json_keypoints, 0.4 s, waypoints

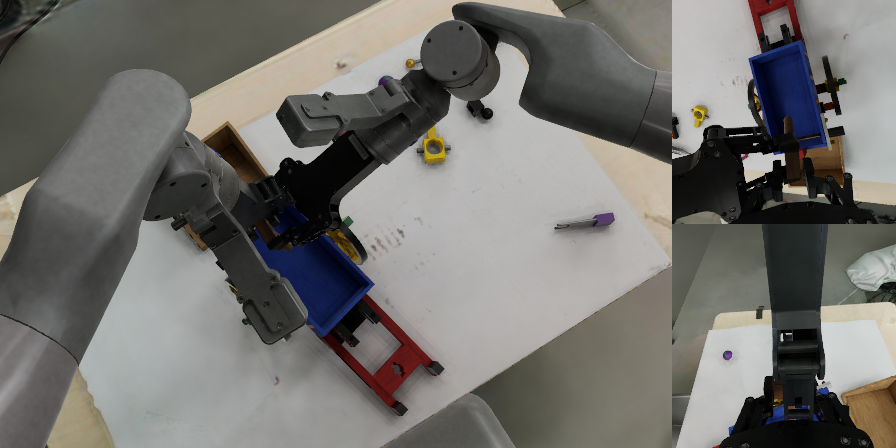R 438 -8 270, -4 88 -47, 100 3 -5, 30. L 443 6 285, -3 -24 -97, -1 97 -24, 20. Camera 189 64 1038, 27 -16 -95, -51 -86 0
{"right": {"points": [443.1, -113.4, 326.6, 413.0, -8.2, 271.3, 462.5, -6.9, 269.1]}, "left": {"points": [446.3, 34.9, 402.0, 442.5, 25.7, 280.7, 442.8, -13.0, 290.2]}}

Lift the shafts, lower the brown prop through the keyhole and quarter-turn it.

{"right": {"points": [443.1, -113.4, 326.5, 419.6, -8.1, 270.9, 456.1, -7.1, 269.4]}, "left": {"points": [445.0, 33.3, 397.1, 441.0, 24.0, 275.9, 441.2, -14.0, 285.1]}}
